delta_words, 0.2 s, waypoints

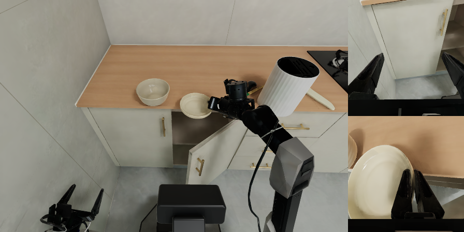R 151 507 526, -38 51 77, 88 45 13, 9. L -301 592 194, 11 9 99, 99 9 -12, 94. Camera 753, -1 75 66, 100 1 0

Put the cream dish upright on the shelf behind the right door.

R left 21 up 1 near 11 ccw 4 close 9 L right 11 up 25 away 10 tipnear 1 cw 4 tipleft 3 close 7
